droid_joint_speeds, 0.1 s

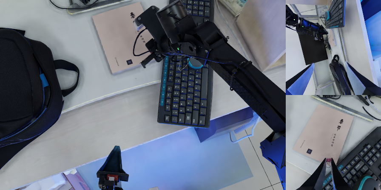R joints 18 138 132 -49 -4 -6, 580 -130 122, 52 22 -82, 38 -92 0, 13. L joints -47 71 30 24 -21 89, 309 70 184, 86 -41 -30, -25 17 -95, 85. Camera 234 35 795, 31 -12 -94, -36 -93 0

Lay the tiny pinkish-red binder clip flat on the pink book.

[0.04, 0.25, 0.14, 0.14, 0.03, 0.05, 1.00, 0.00, 0.00, 0.00, 0.00, 0.00, 0.00, 0.03]
